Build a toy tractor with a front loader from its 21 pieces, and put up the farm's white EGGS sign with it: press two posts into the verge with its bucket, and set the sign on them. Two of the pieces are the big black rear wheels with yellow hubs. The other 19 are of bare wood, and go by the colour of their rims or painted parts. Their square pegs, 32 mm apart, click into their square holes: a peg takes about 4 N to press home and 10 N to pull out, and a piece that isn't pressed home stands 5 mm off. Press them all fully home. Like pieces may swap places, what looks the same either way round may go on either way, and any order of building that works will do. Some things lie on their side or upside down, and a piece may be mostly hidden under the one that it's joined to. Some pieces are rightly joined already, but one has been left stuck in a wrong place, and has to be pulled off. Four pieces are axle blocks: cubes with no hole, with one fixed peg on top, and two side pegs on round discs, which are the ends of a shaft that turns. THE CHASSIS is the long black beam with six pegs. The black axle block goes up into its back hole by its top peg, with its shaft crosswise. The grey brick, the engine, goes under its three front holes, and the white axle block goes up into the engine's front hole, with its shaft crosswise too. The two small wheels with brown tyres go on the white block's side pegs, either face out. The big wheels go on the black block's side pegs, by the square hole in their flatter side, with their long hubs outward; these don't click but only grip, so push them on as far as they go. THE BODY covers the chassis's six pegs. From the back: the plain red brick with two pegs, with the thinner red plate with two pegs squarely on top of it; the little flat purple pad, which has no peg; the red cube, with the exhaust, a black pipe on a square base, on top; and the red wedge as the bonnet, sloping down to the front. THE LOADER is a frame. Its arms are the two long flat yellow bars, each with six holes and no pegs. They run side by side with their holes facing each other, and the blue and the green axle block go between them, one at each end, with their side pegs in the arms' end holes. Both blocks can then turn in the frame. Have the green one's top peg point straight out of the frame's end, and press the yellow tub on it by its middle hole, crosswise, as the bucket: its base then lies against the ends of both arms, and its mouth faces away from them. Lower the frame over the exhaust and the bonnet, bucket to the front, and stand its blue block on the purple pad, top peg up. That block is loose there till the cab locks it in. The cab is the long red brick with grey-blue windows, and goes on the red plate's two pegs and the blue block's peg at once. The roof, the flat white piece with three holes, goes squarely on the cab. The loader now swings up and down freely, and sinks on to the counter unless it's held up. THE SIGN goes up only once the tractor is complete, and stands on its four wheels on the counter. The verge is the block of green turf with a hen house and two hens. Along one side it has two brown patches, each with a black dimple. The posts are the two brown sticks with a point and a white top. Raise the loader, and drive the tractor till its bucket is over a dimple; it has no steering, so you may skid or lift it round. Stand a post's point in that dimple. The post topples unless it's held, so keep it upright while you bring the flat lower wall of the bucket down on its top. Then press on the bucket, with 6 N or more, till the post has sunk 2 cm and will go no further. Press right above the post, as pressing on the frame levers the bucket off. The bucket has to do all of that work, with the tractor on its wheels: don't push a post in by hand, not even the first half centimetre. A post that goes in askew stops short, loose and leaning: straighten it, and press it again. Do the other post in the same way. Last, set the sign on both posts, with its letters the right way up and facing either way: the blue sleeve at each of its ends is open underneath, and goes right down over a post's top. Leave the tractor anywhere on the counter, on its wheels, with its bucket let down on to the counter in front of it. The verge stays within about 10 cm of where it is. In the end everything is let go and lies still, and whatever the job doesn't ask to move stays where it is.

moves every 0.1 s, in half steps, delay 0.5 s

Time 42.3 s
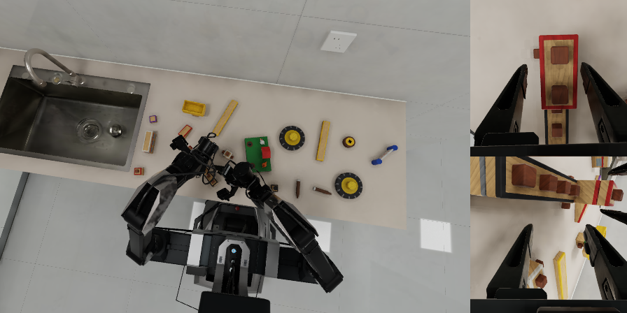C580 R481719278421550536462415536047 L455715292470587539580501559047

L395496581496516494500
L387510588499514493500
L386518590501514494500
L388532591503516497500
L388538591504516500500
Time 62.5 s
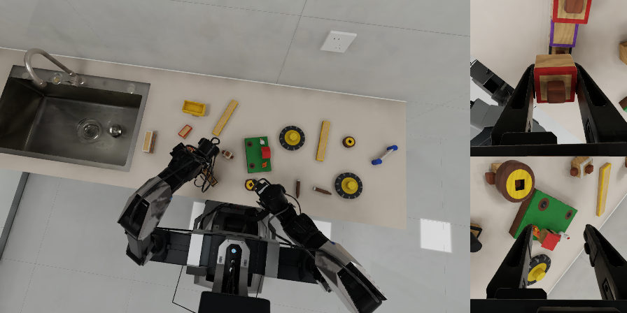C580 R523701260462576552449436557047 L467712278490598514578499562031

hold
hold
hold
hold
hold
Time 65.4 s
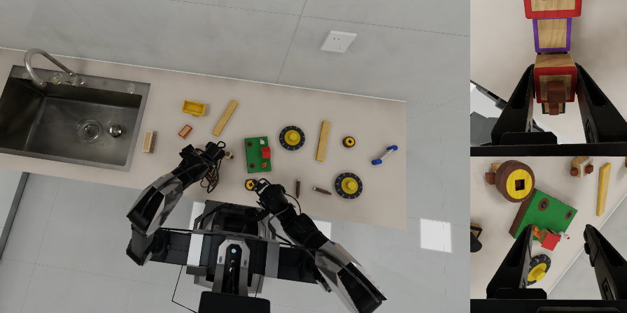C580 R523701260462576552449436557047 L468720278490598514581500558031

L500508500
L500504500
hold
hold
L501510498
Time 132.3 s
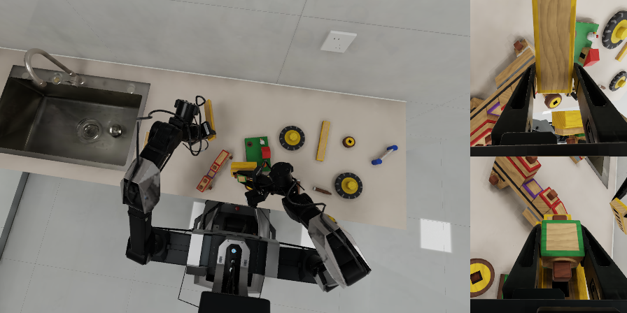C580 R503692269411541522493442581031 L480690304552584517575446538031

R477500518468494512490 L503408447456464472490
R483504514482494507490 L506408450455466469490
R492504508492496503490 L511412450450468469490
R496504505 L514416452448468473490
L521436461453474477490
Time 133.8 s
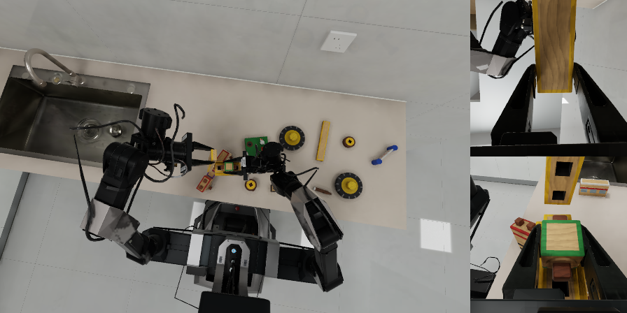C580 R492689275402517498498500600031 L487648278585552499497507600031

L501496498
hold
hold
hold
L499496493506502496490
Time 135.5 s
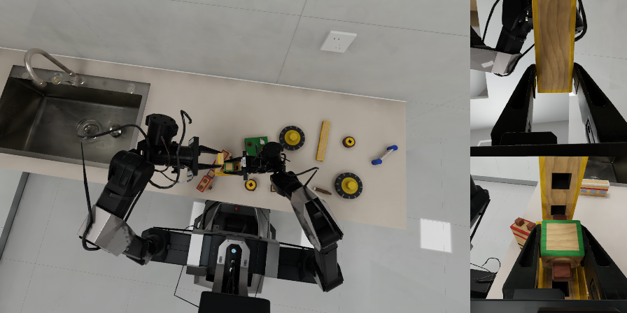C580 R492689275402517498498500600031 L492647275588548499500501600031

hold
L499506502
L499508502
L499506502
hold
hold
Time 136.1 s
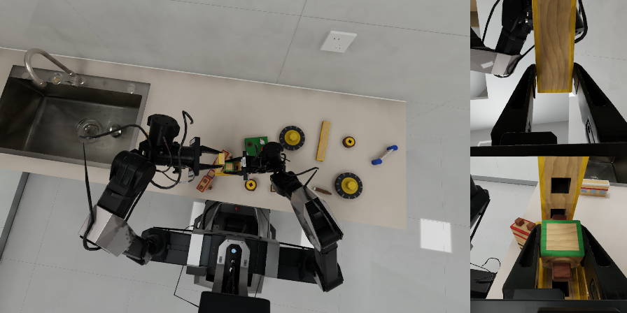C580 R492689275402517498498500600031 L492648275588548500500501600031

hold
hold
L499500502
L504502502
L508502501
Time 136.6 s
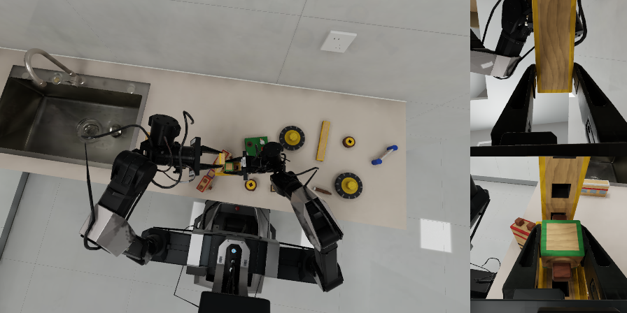C580 R492689275402517498498500600031 L493649276588548499500501600031

L508502501
L511502500
L509502500
L504502500
L503500499
hold
R497500497 L511498496501502498490
R494498493 L520500494500502496490
R492498492500498500490 L518498493501504494490
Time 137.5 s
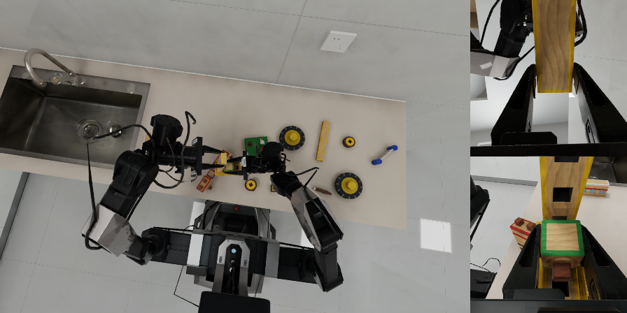C580 R492689276402517498498500600031 L494649276588548500500501600031

R491498490 L514496489501506494490
R489498486499496502490 L509492489500506496490
R489498486501496503490 L509490489500506496490
R490496489 L509492489500506496490
R491498490 L509494489500506496490
R494498493 L508494491499506497490
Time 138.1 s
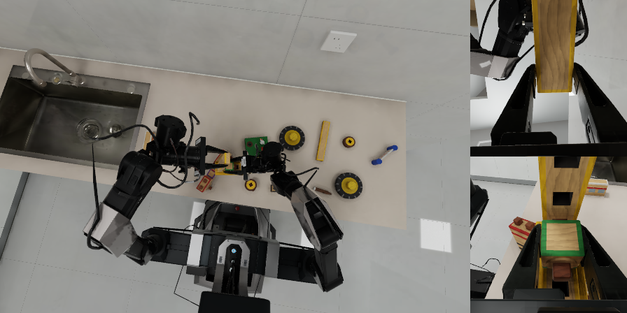C580 R492689276402518498498500600031 L496649276588547499500501600031

R494500493 L508494491499506497490
R500502500 L502498496500502500490
R507508505497502497490 L497502503501498503490
R511510509 L491504507501496503490
R511508509496504498490 L485504509502494505490
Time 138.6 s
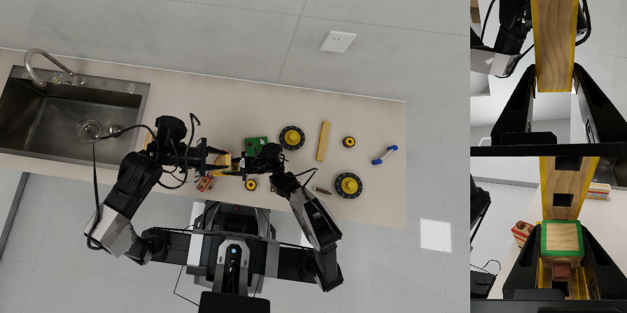C580 R491688274401516497496499600031 L497649275589546498502501600031

R509506508 L489504506500496504490
R507504505 L491502505
R504502502
hold
hold
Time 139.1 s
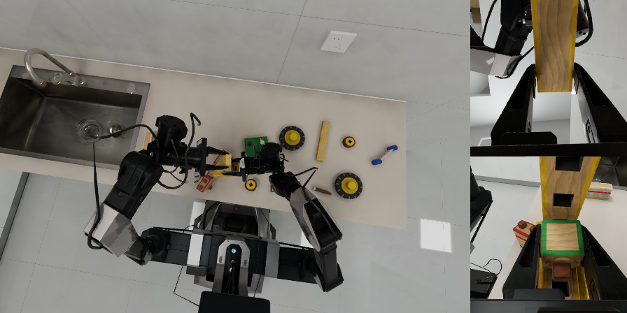C580 R491689275401517497496499600031 L497649275589546498502501600031

hold
hold
hold
hold
hold
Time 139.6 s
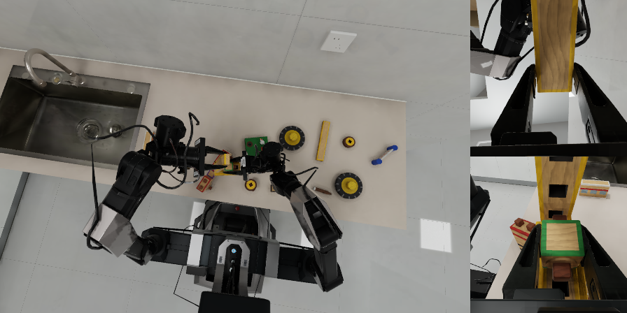C580 R492689275401517498498500600031 L496649275588548499500502600031

R497496497 L505498498501500487490
R492494492502498501490 L509496493503502473490
R489494491 L507498488500504480490
R484492487504494502490 L510496482500508491490
R483490484504494502490 L511494485498508495490
R482492486502494501490 L513492484500508496490
R484494487502494501490 L512492488500506496490
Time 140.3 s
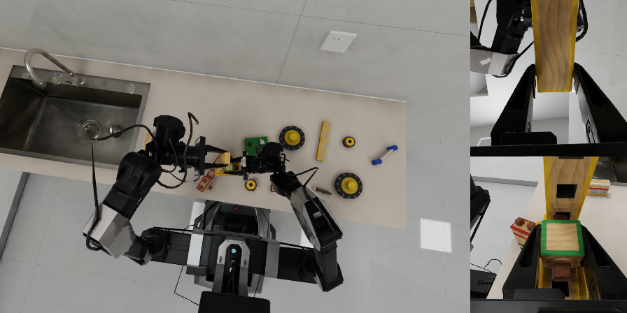C580 R493690276402517499499501600031 L496649277591540501499500600031

R486496487 L512492488500506496490
R489494491 L513494490501504498490
R491496492 L516496494501502503490
R490496493 L509496495501500498490
R492498494 L500494496501500492490
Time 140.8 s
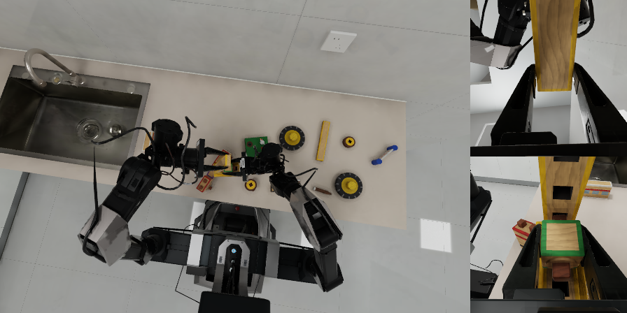C580 R491689274402517497497500600031 L497648274593537497503500600031

R492498494 L495494496502504490490
R492498494 L493494497501508494490
R496498498 L503498497500508500490
L513500501499506506490
L510502502500500504490
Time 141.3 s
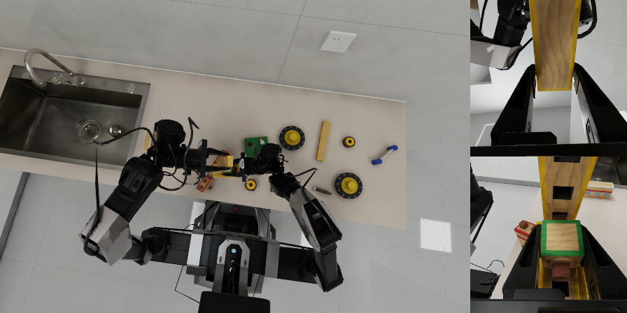C580 R491689274402517496496500600031 L498648274593536497503501600031

L504500500501496498490
R509504508500502500490 L496504505502492501490
R515504515498506499490 L490506509502490505490
R519506517498506499490 L486508511499490506490
R519508517498508499490 L483504510498492504490
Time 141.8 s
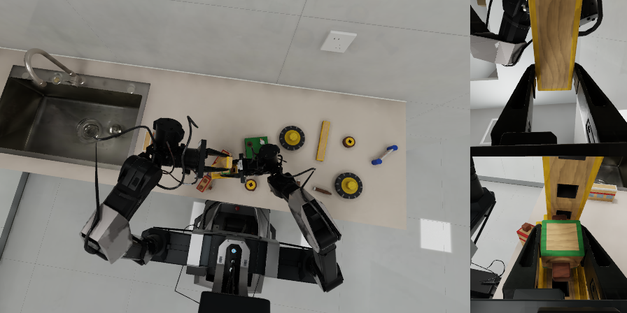C580 R490688273402517495495499600031 L498647273593536493507501600031

R514508513498506499490 L487502505
R508506508 L495500502
R505508502
R505506502
R505506502
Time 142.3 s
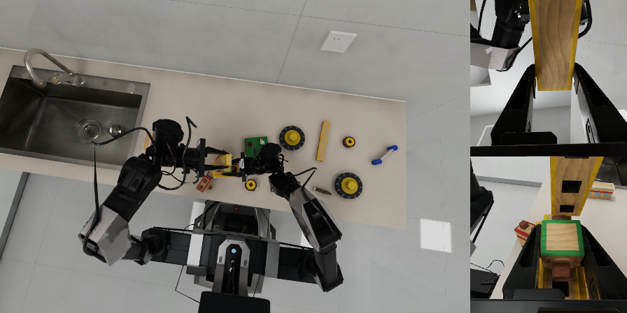C580 R491688275401516497497499600031 L496649276593538500500499600031

R505506502
R504504502
hold
hold
hold
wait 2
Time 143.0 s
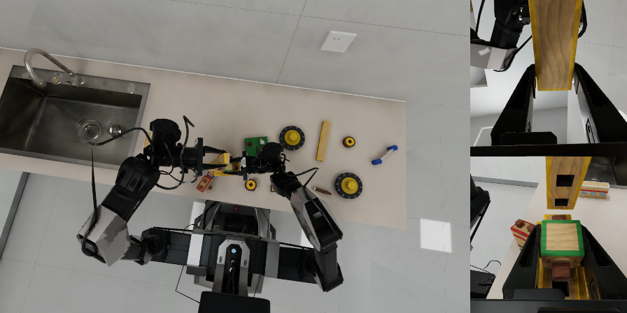C580 R492689275401516498498499600031 L495649276592538501499500600031

R495500496500498500490 L505498493501502477490
R491496492 L511496490501504452490
R486494487502494501490 L507504484500506465490
R485494485502494501490 L505504483502506481490
R481492483504492502490 L507504484502508495490
R479490482504492502490 L511498485501508498490
R483488484504494502490 L512496488501508498490
R484488487504494502490 L511496490503506497490
R487490490504496502490 L512496492503504499490
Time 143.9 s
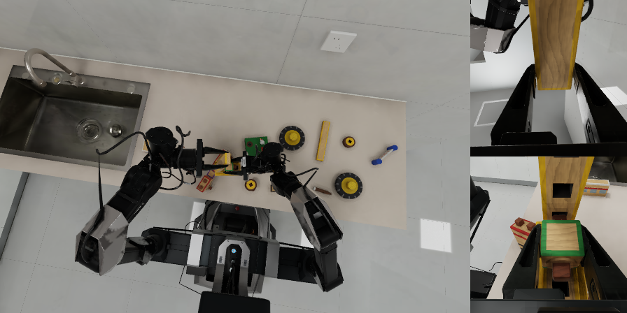C580 R492690275402517498498501600031 L496649275598519500500500600031

R489490491 L513498495503502503490
R491492492 L506498496503500499490
R492492494 L497494497504500491490
R492492494 L495496498504504491490
R493494495 L493498497502508495490
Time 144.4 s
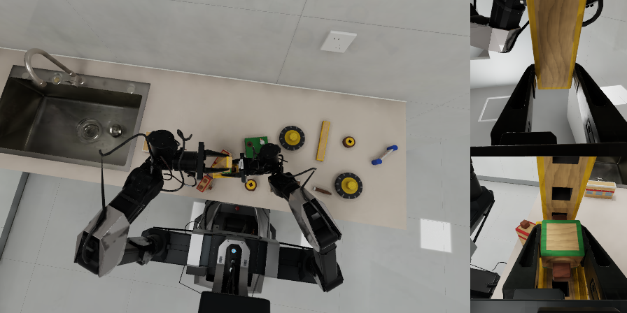C580 R490689273402517495495500600031 L498648273598518498502501600031

R495494496 L502500501499508502490
R496494498 L512500503501506507490
R500496500 L509500504501502503490
R501496503 L504500500501498498490
R509502510500504500490 L497502507503494499490
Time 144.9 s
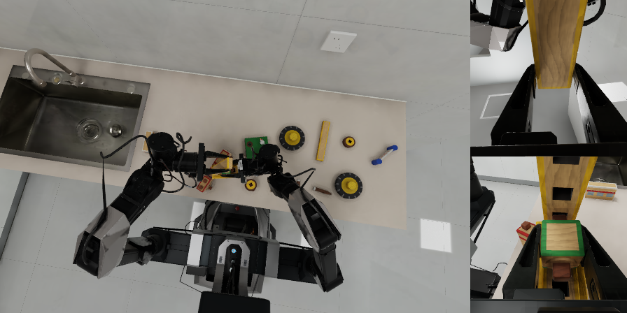C580 R489689272402517495494500600031 L497648272599516496504501600031

R518506519498506499490 L492506514501490503490
R523508521496508498490 L485506515501490503490
R525512524496508498490 L481502514501492503490
R517512516496506498490 L487500510
R509512508 L496500505
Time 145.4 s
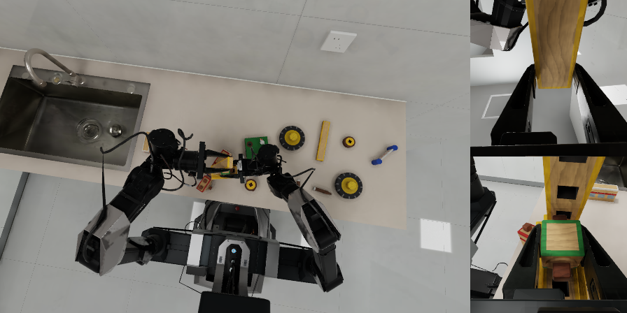C580 R489688272402517494494499600031 L498648273598517496504500600031

R505510504
R505510502
R505508502
R505508502
R503506503
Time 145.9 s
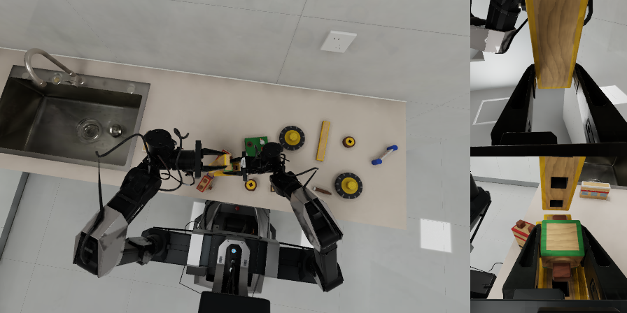C580 R492688275401516497497499600031 L495649275598520501498501600031

R504506502
R502504501
hold
hold
hold
R494498493500498500490 L508496497532504477490
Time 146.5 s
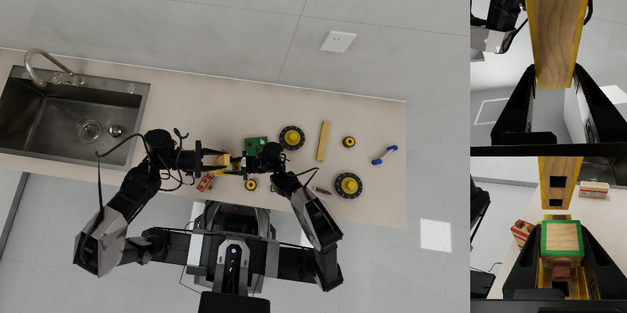C580 R492688275401517498498499600031 L495649275598519501498501600031

R488496488502496501490 L514492493563508455490
R485494485502494501490 L513504484545508467490
R481494483502494501490 L512508481526508481490
R483492484502494501490 L512514483504508495490
R483492484502494501490 L509508489497506501490
R487494485502494501490 L508502491
R488494488504494502490 L508502491
R492494492 L509502493
R495494496 L511504496498500505490
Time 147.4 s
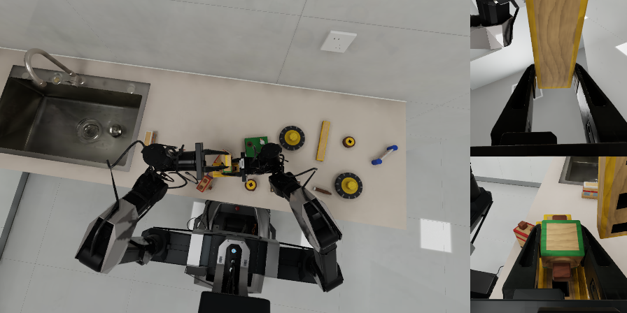C580 R490688273401517496496499600031 L497647275600499501499472596031

R496494498 L503502497497498501490
R496494498 L493496495501498494490
R496494498 L492496494501504492490
R496496498 L493502497497508497490
L502504501497508503490
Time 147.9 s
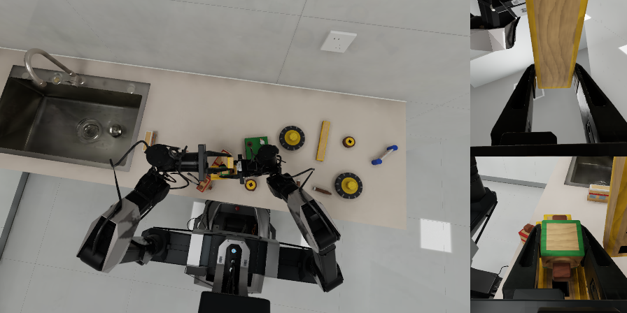C580 R489688271402516493493499600031 L499648274600501500500472596031

L510506502497504507490
L507504499498500504490
L501500498498496499490
R510504511498504499490 L495500502
R523510523496510498490 L489502506497496501490
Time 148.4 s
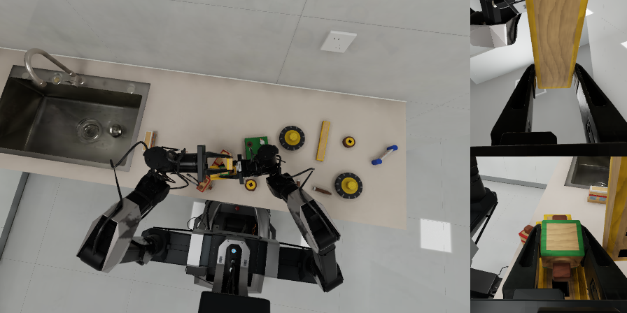C580 R488688271402516493492498600031 L498647273600498498502472596031

R526512525495510498490 L483500508474496510490
R521512518496508498490 L487500505474498509490
R509508508 L494492499488500502490
R505506504 L500498496
R504506502 L502500496
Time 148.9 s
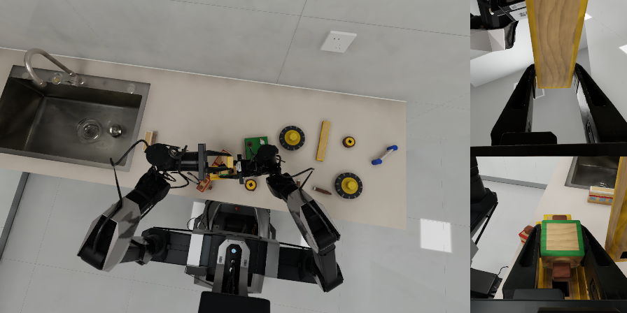C580 R489688272401516494493498600031 L498647274600499500500472596031

R504506502 L502500496
R504506502 L502500495
R504506502 L502500496
R502504501
hold
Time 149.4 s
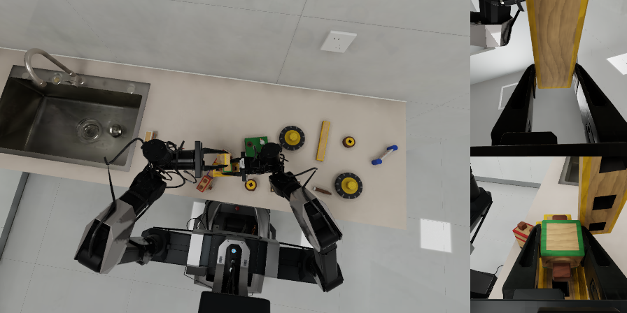C580 R491688274401516496496499600031 L496648276600503502499482598031

hold
hold
L500500500500500500518
L500500500500500500518
L500500500500500500515
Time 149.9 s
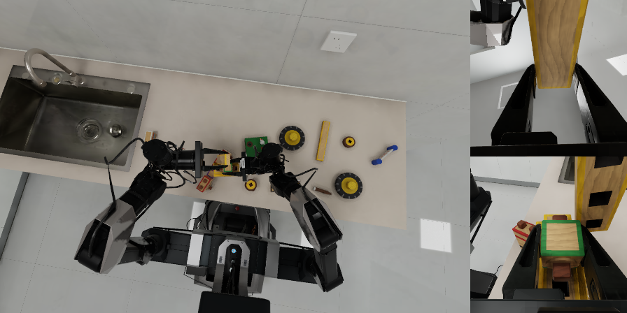C580 R491689274401516497497499600031 L496648275600503501499483599031

hold
hold
hold
hold
hold
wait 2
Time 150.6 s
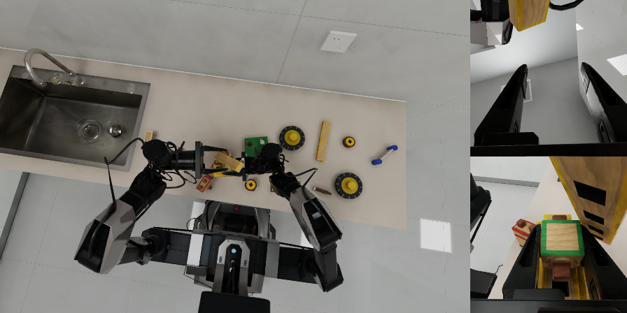C580 R491689275401517497497500600031 L496647275600503501499483599047

hold
hold
hold
R502498512499504497490 L494506499510498502500
R501498522500510496490 L488510497518494504500
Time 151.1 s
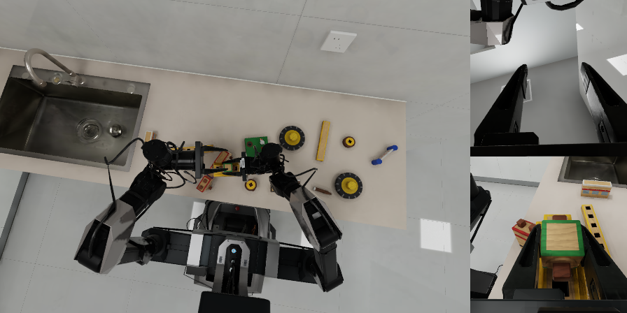C580 R491689275401517497497500600031 L496647275600503501499483599047

R504498550497522492490 L474518495541490507500
R506496570496532489490 L465526496558486512500
R510498592494544489490 L456532496572484520500
R510500602494552489490 L453534493580486526500
R509510604494554489490 L451534492580488531500
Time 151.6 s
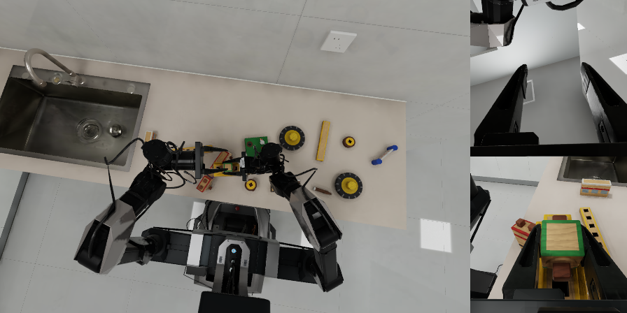C580 R491690276402518500500500600031 L496648274600504502499477597047

R507514604496554489490 L451534492580490533500
R506522601495556491490 L453532493577496538500
R503528597496558494490 L453534493577498543500
R499544591498556495490 L455532493576502546500
R499556587499556497490 L456532492572506549500
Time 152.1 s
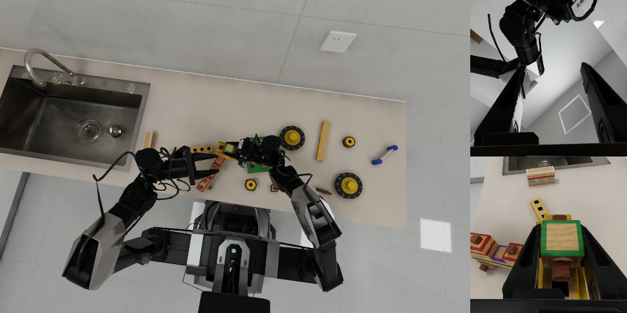C580 R494688299412528538540502591031 L487656273597515518501421561047

R498582575500554500490 L456530492569512552500
R496600564501550498490 L455530493568516554500
R493614541499538497490 L455532493565520557500
R490612524500528500490 L455532493562522558500
R492596509498514499490 L455532493558528558500
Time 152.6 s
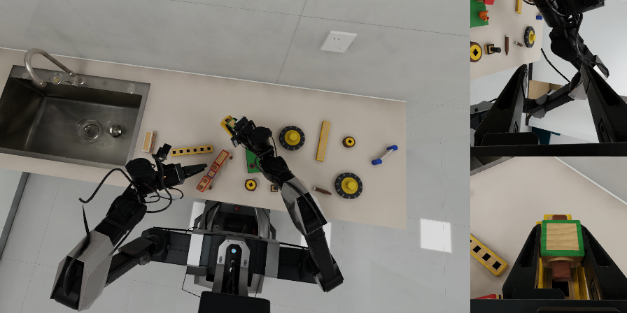C580 R499694324446533577582501557031 L476665271588533534537407495047

R492574503500504500490 L453532493555530559500
R496542500 L457532494543528551500
R497522501 L462526492535526544500
R496512498 L471520496521518531500
R498508499 L479512498514510519500
